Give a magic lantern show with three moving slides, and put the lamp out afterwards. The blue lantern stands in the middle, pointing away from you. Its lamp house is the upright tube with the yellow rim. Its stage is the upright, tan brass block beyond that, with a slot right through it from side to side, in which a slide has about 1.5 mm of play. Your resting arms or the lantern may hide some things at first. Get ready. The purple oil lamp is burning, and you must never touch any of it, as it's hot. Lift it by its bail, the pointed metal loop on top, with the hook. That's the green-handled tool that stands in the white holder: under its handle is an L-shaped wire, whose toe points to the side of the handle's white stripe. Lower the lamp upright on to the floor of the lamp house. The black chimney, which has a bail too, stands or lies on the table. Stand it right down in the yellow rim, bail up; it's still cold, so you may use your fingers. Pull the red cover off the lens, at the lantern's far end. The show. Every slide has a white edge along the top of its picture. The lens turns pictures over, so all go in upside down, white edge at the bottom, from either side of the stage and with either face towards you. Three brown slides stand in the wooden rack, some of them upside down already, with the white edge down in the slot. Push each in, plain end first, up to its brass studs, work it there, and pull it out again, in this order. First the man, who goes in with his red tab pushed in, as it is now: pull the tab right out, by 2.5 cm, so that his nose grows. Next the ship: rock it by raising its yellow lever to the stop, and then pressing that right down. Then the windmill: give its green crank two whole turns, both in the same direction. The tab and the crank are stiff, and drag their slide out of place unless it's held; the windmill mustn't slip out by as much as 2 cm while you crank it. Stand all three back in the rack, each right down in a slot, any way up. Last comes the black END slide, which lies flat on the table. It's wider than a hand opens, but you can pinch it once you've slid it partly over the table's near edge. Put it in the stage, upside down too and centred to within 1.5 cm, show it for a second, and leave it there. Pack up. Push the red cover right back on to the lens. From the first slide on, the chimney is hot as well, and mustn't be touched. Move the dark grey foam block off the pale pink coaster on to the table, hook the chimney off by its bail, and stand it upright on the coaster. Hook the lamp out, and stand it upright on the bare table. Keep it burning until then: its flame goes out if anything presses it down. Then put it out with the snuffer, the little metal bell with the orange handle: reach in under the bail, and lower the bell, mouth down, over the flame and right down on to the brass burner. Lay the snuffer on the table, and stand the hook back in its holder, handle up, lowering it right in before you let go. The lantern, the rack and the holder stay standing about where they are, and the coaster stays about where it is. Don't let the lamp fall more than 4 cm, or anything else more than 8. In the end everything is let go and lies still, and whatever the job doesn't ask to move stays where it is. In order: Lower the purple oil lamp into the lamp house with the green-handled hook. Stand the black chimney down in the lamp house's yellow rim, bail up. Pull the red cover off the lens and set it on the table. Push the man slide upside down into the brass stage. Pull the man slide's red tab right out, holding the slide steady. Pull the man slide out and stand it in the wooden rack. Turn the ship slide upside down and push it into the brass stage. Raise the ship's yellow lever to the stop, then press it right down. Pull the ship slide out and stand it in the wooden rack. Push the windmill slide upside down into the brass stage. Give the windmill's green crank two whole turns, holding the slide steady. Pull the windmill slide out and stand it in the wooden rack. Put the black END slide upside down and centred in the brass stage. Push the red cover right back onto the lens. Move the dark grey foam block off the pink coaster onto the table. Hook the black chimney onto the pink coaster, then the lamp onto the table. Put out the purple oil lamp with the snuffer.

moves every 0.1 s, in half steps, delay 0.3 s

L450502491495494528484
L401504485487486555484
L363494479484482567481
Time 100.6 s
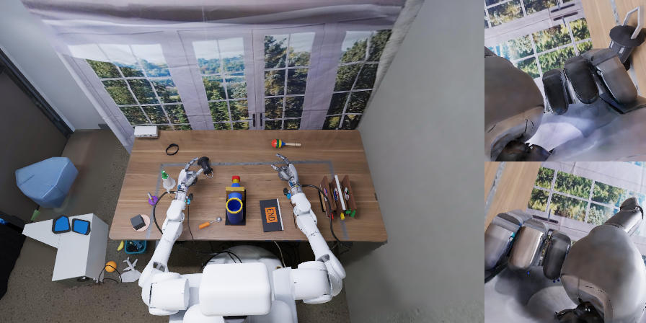C558 R534811445410485541469457415095e580793305 L438811439589486544466545582094e403794298

L365488477482482567486
L367492477481482565480
L369494479479482563486
L373506483477480563495
L377512485477478565500
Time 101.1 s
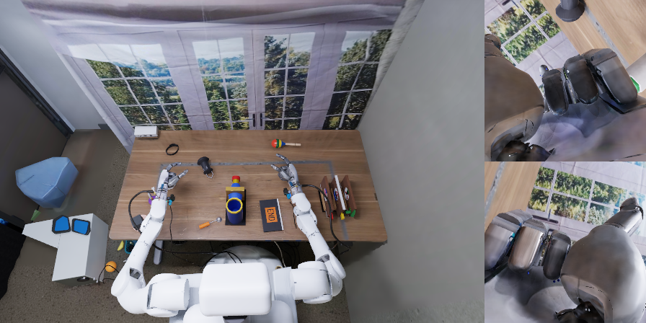C558 R534811445410485541469457415095e580793305 L412812436577533554437532570058e384782290

L406526489481482555500
L436532495484486543500
L474524499491494522500
L496504502498498506500
L500496502
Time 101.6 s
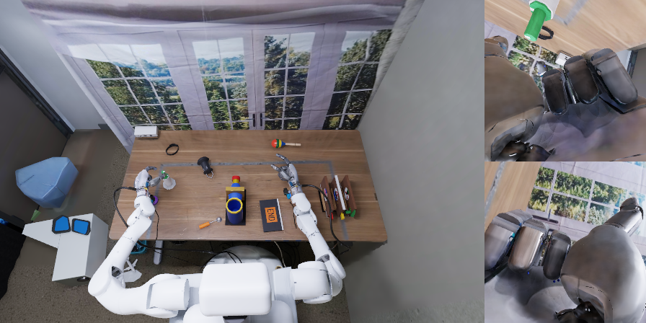C558 R534811445410485541469457415095e580793305 L382816432537575554415504553048e372766288

hold
hold
hold
hold
hold
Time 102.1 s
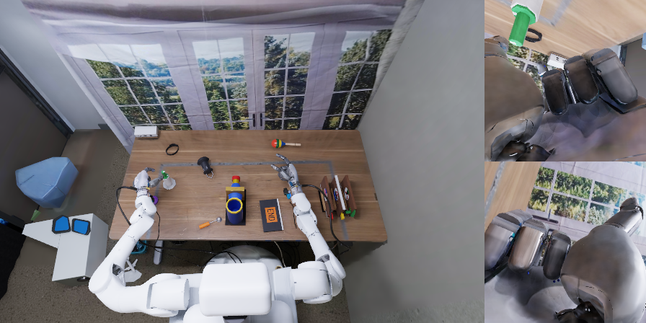C558 R534811445410485541469457415095e580793305 L380818432531579553414500551048e373766290

L509514513
L517528523502502500500
L521536527
L519536525
L517530523
L515528519
L507516510500500500460
L504506504500500500460
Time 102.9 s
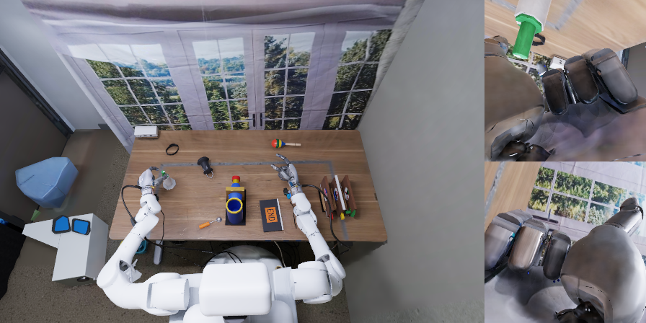C558 R534811445410485541469457415095e580793305 L383824437531579553414499552048e376771294

L500500502500500500486
L498500502500500500489
L498500500500500500489
L500500500500500502489
hold
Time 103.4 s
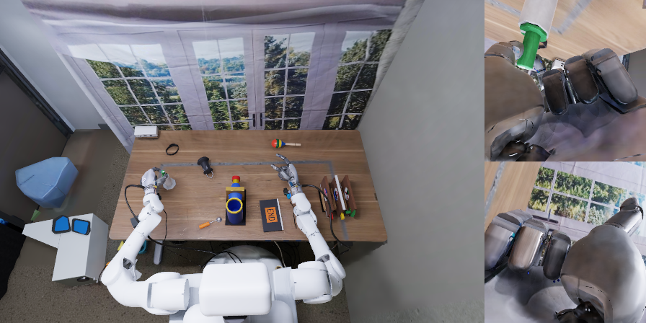C558 R534811445410485541469457415095e580793305 L385827439532579553414500552015e378773297

hold
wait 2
L500470500
L500438500
L496418502
L496418502
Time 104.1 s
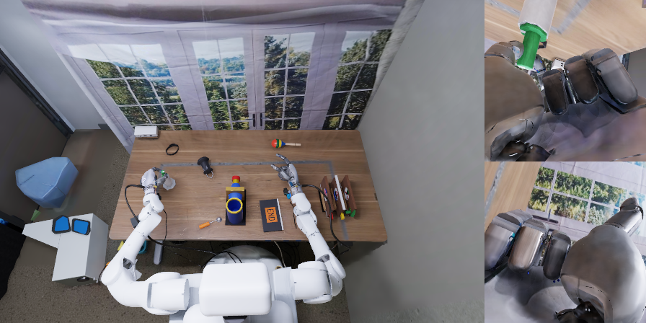C558 R534811445410485541469457415095e580793305 L385827439531579553414499552015e378773297

L496422498
L496418498502500498490
L458434468500494496490
L419452440498488496490
L390472422498486502490
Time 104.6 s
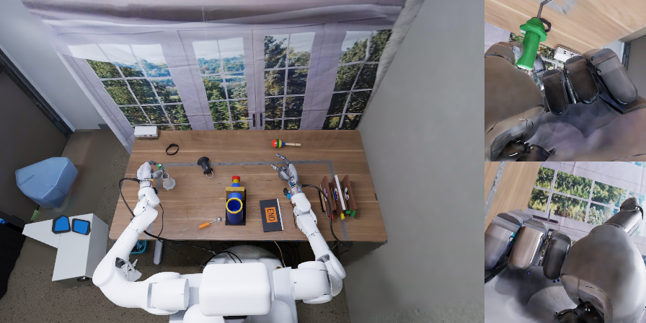C558 R534811445410485541469457415095e580793305 L385810439531579553414499552015e374766296

L390480422500486506490
L397500410500484508490e501506410
L403514401500482506490e511528404
L453546405498480498490
L500570418498480496490
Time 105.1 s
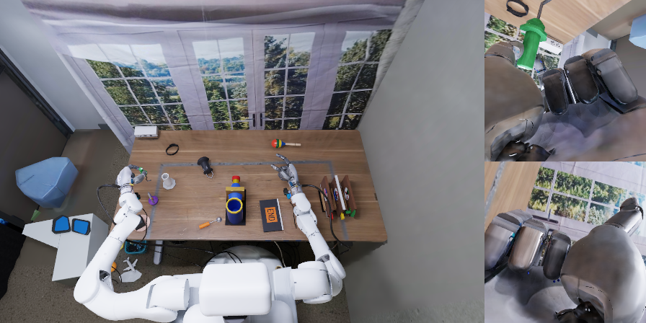C558 R534811445410485541469457415095e580793305 L364797425526578557410499543015e368756281

L530568458498492496490
L529560489
L514530503
L506510502
hold
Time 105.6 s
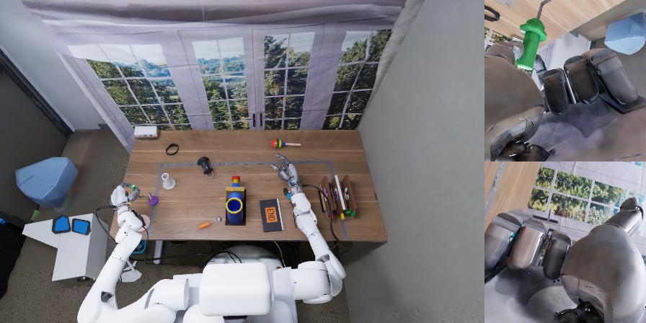C558 R534811445410485541469457415095e580793305 L357808408519578559405500531015e371764267

hold
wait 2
L508500504
L516500509
L521500511500498500490
L523500511
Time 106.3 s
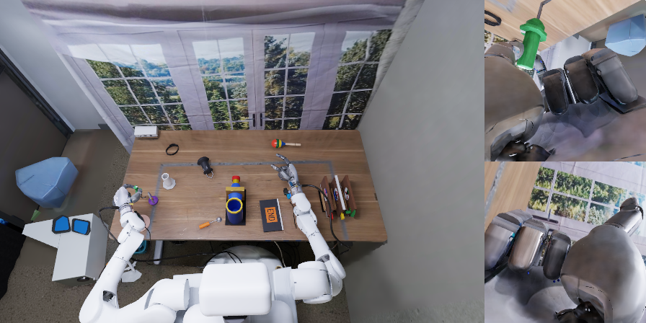C558 R534811445410485541469457415095e580793305 L359811408519578559405500531015e372765268

L525498511
L523500511
L518494509
L514490507
L508484504
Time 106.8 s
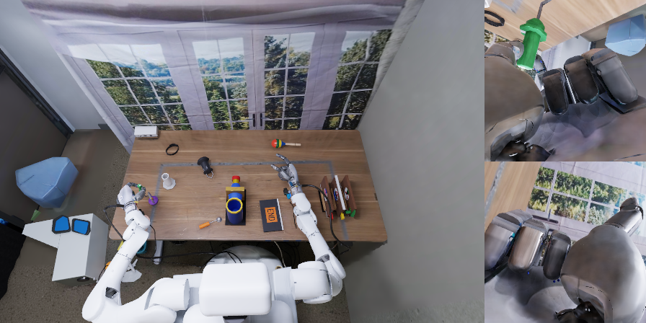C558 R534811445410485541469457415095e580793305 L364811411518578559405499530015e372767271

L504480502
L500476500
L500474500
L500470498
L500460500
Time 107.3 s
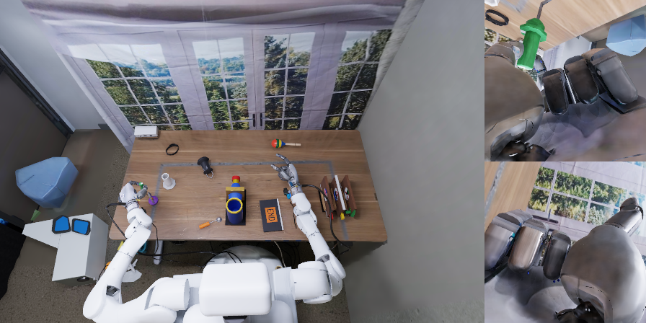C558 R534811445410485541469457415095e580793305 L366809412518578559405500530015e372767272

L500452502
L500452502
L500470500
L500488500
hold
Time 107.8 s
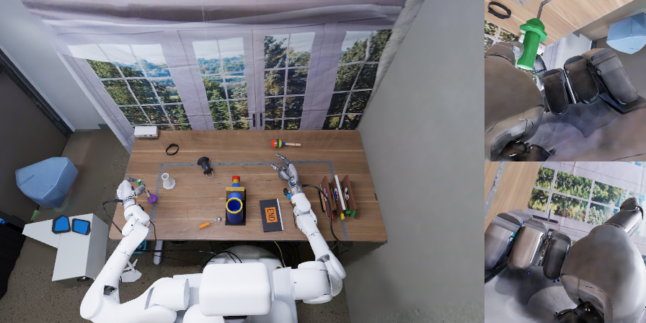C558 R534811445410485541469457415095e580793305 L366800412518578559405500530015e371764272

hold
hold
hold
hold
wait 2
L514496501502510500490
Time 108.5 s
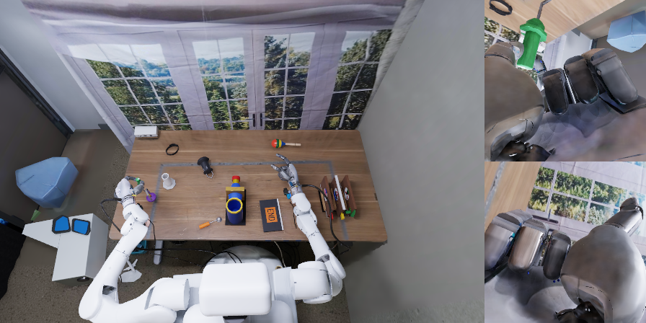C558 R534811445410485541469457415095e580793305 L366797412518578559405500530015e371763272

L528492499500522500490
L536488498500514500490
L538484496
L558474499500512500490
L566466503502524500490
L566462499502526502490
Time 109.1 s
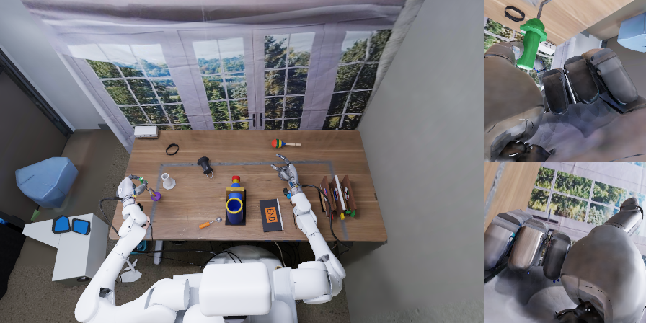C558 R534811445410485541469457415095e580793305 L372796412524578557408500538015e369760270

L568464496500526502490
L572462496500528502490
L570460496502526500490
L568462494502526500490e498494496
L570462494500526500490
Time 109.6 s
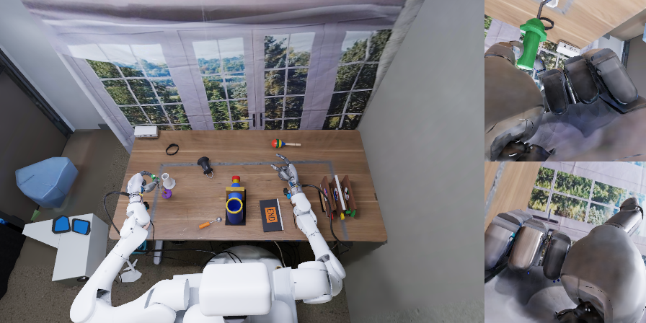C558 R534811445410485541469457415095e580793305 L388789411534578552416500554015e368756269

L568462494500526500490
L570460494502528500490
L568460494502528502490
L569462492502526502490e499500514
L569462492502526500490e499504516
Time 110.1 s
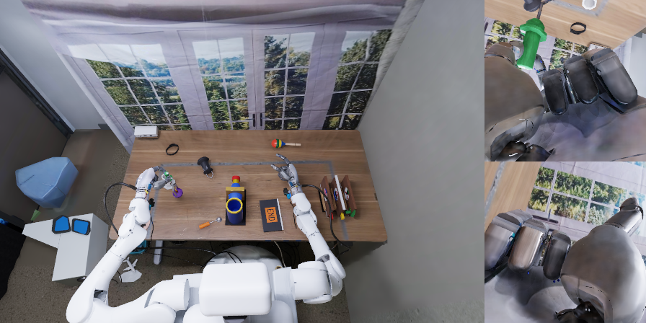C558 R534811445410485541469457415095e580793305 L408779410547578541433500575015e367753270

L573460492502528498490
L571462492502528500490
L569464490502526500490
L571466488500526500490e498498530
L571468488500528500490e500500536
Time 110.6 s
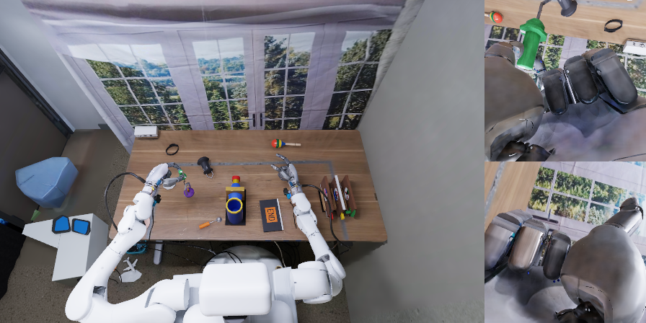C558 R534811445410485541469457415095e580793305 L426770407555578529454500589015e366751273

L573466488502528500490
L571468488502528500490
L571472484502528500490
L571476482502528502490e500490544
L569480480502528502490e502496546
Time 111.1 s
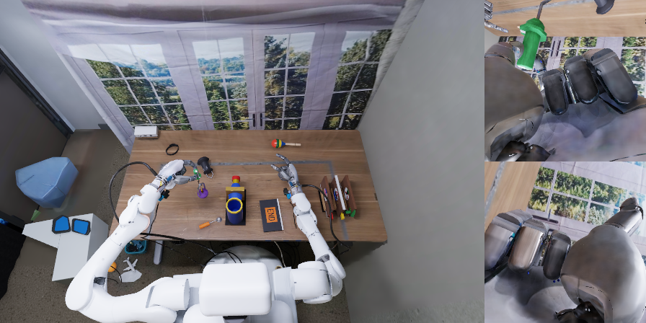C558 R534811445410485541469457415095e580793305 L445763402561578514477501597015e366747281

L573476480502530498490
L571480478502530500490
L563488479502526502490e509524555
L561492477502526500490e519572557
L569488474500530496490
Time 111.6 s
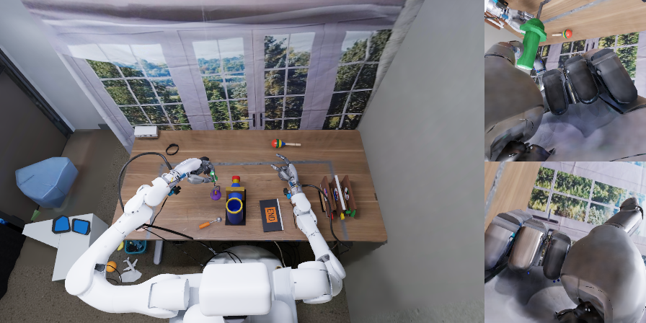C558 R534811445410485541469457415095e580793305 L464758396563578498503500600015e366742291

L561498475500528496490
L551506481502524496490
L537512484500514498490e521542525
L529514487e515534513
L518510493
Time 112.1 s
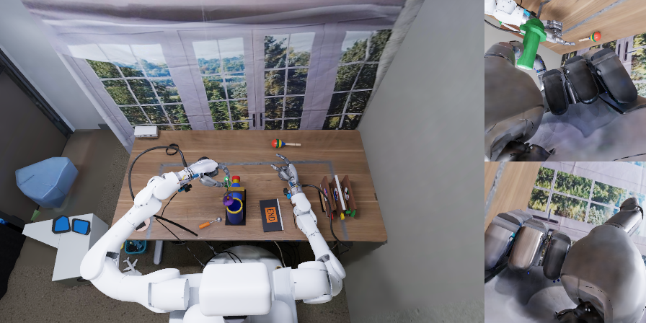C558 R534811445410485541469457415095e580793305 L478758390559579483527500596015e369751303

L512512493
L506508498
L504504498
hold
hold
